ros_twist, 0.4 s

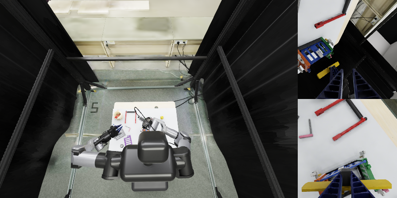R 351 37 163, 33 40 -86, 84 -55 7, 16. L 310 273 189, 67 -63 -39, 69 34 64, 19. Camera 40 -1 1440, 42 -1 -91, -2 -100 1

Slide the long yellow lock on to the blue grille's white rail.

right_twist: {linear: {x: -0.007, y: 0.050, z: -0.050}, angular: {x: -0.35, y: 0.26, z: 0.53}}
right_gripper: {position: 0.000}
left_twist: {linear: {x: 0.000, y: -0.001, z: 0.000}, angular: {x: 0.00, y: 0.00, z: 0.00}}
left_gripper: {position: 0.019}
